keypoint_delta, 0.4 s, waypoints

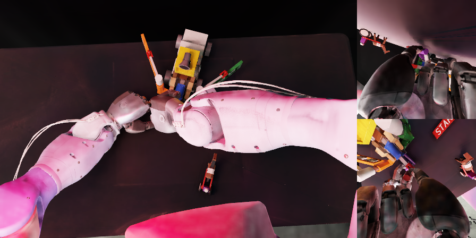R -18 826 191, 11 89 43, 97 1 -26, 16, tips -49 -76 197, -45 -100 197, -28 -75 101, -8 -76 93, 11 -84 84. L -52 928 208, 67 74 4, 25 -28 93, 13, tips -44 84 192, -44 105 191, -28 79 97, -7 80 91, 12 87 82. Camera 946, 0 98 20, 100 0 0

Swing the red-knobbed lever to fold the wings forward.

R498500492504501498495500501 L500500500497504488504496512m500500500r500500500
